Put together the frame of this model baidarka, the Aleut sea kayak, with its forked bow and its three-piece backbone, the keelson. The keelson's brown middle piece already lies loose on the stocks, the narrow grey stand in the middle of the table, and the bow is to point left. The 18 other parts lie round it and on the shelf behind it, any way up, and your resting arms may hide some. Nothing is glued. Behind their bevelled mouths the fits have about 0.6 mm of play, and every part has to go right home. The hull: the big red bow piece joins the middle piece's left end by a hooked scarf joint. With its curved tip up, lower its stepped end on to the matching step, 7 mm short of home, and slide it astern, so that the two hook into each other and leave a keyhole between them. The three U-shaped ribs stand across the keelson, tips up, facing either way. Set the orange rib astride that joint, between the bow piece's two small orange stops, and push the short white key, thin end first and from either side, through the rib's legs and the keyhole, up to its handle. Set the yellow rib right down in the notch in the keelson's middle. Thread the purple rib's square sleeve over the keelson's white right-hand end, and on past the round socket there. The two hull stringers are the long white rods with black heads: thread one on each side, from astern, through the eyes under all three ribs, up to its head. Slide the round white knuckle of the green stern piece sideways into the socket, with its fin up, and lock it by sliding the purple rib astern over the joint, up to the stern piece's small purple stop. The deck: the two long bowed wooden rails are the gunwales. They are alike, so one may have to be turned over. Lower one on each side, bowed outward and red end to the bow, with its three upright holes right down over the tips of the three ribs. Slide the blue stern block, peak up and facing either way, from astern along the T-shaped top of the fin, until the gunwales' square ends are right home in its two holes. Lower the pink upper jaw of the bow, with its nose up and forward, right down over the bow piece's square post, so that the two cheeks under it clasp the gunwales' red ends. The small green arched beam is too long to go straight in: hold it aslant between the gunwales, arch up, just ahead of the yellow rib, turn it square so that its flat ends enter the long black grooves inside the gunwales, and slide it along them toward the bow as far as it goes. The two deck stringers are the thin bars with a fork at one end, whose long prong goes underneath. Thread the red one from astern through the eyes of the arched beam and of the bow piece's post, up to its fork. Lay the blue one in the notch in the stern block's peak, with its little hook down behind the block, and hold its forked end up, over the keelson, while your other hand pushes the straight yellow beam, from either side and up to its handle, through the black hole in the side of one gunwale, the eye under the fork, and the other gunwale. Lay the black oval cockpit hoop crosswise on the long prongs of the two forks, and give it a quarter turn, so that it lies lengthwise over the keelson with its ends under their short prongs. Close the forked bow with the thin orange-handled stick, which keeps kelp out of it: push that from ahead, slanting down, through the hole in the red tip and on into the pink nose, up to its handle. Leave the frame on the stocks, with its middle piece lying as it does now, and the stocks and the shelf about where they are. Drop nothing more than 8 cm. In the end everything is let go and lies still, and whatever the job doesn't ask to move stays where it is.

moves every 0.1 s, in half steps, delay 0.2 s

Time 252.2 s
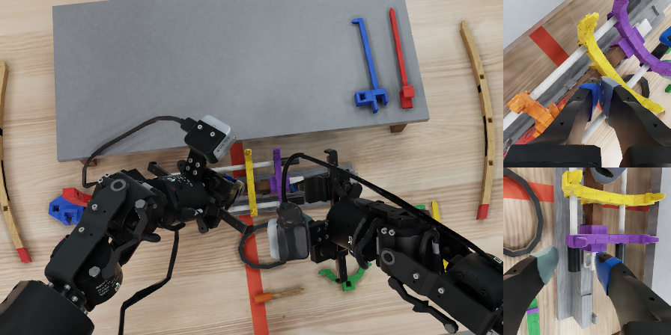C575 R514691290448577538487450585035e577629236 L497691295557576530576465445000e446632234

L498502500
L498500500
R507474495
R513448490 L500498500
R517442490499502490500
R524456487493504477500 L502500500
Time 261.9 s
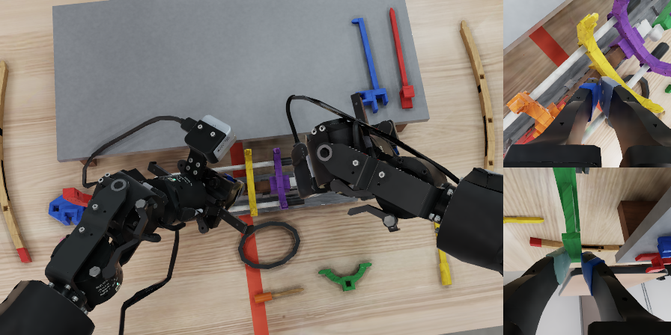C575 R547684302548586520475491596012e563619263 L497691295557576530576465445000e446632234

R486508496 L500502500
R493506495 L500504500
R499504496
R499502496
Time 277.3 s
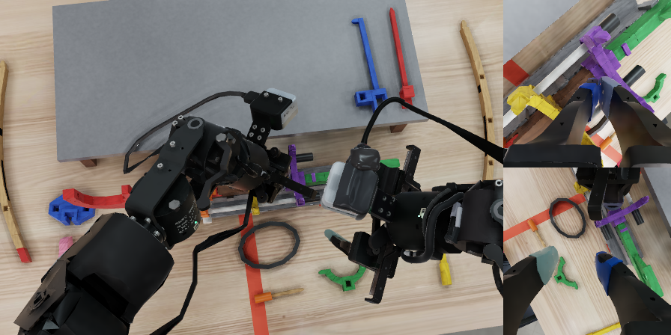C575 R525666279445582517530501595036e594607240 L512691297547588507580461455000e464628249

L514496504
L511496506
L500500500
L500500500
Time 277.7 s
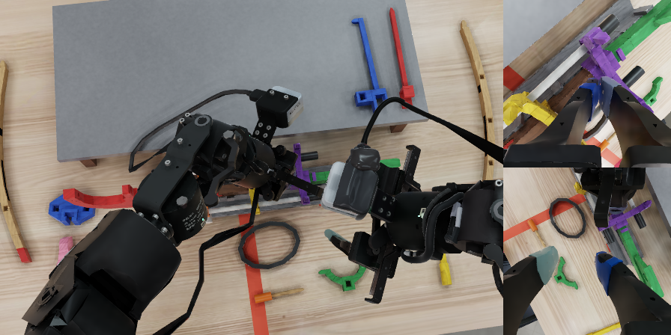C575 R525666279445582517530501595036e594607240 L514691298547588507580461455000e465627250

hold
hold
hold
hold
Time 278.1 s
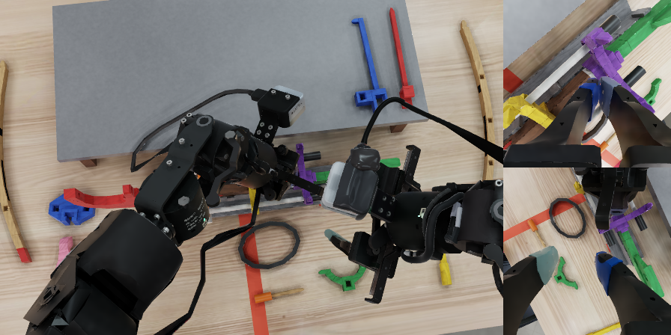C575 R525666279445582517530501595036e594607240 L514690298547588507580461455000e465627250

L491468505
L481436510
L458412511502490502500
L442402511505482507500
L425408502505480509524
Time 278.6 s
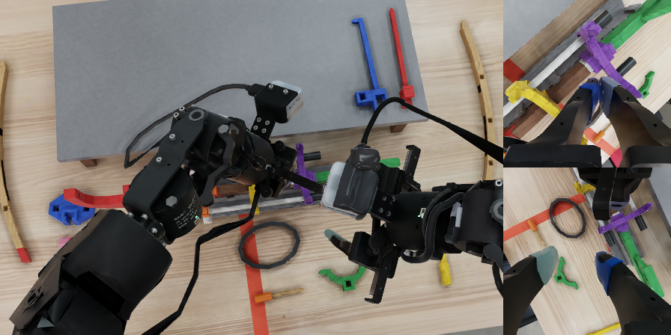C575 R525666279445582517530501595036e594607240 L512684297546588506581461456000e461627249

L420416494505480509524
L408426492505478509517
L407430490505478509500
L415448489505480507500
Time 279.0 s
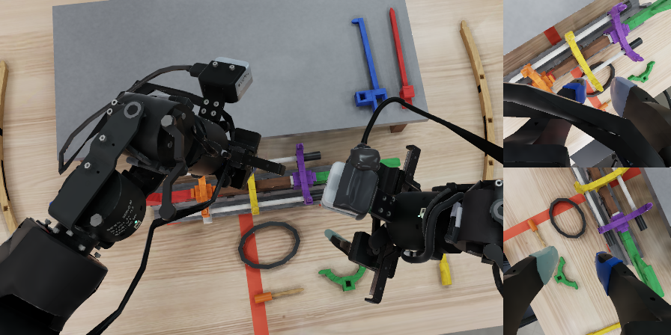C575 R525666279445582517530501595036e594607240 L496668297538591514589468468022e447625246

L427462490503484506500e441468474
L431472487501484506500e447466475
L452482494503490506500
L454484496503490504500
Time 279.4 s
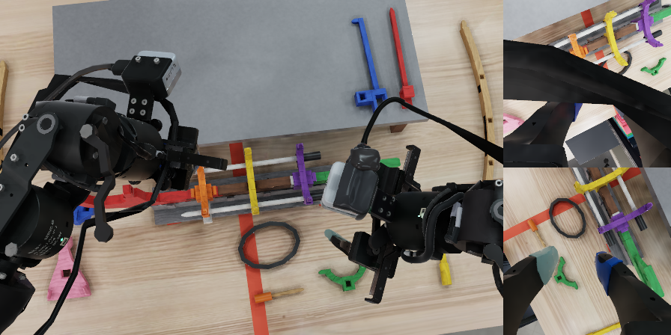C575 R525666279445582517530501595036e594607240 L480659295531593520594473480023e435620240

L442484492503488504500
L420484492503484506500
L453492490499490504500
L453494492499490504500
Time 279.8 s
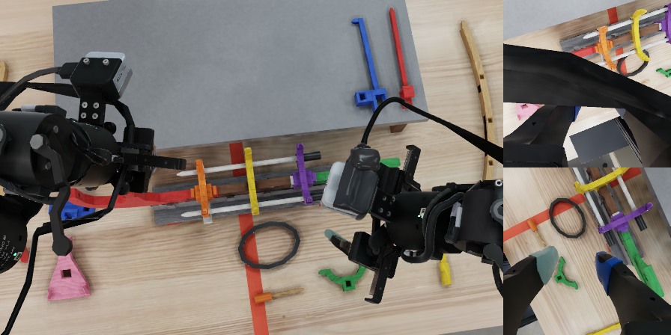C575 R525666279445582517530501595036e594607240 L469655293525594524597477487023e429616236

L443496489501488504500
L421496488501484508500
L453496490501490504500
L455500492501490504500
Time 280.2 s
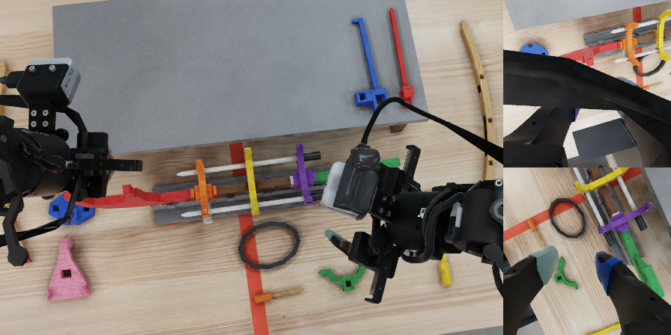C575 R525666279445582517530501595036e594607240 L457654292520594527598481496023e425613230

L441504486501488504500
L421504486501486506500
L449502491499490504500
L453510490499490504500
